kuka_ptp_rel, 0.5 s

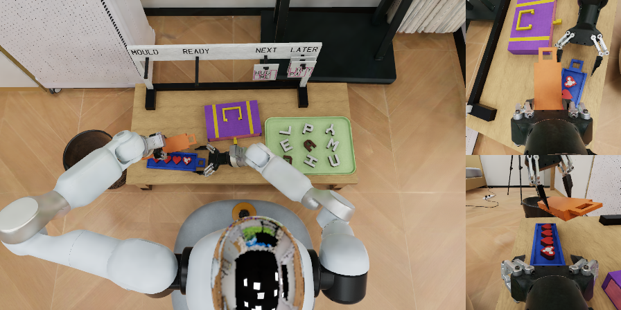R joints -36 77 -31 64 15 0 -38, 418 207 251, 7 90 -43, 100 -7 0, 96. L joints -11 -15 71 -106 -26 29 32, 454 301 342, 33 -22 -92, -93 -25 -27, 60. Camera 32 32 1584, 29 1 -96, 0 -100 -1

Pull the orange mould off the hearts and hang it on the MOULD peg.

R: PTP_REL {A1 -6.38, A2 -6.06, A3 6.12, A4 18.98, A5 4.47, A6 -26.31, A7 14.06}
R: GRIP(76.9)
L: PTP_REL {A1 11.28, A2 5.71, A3 0.27, A4 1.06, A5 -18.97, A6 -25.71, A7 -31.30}
L: GRIP(47.5)
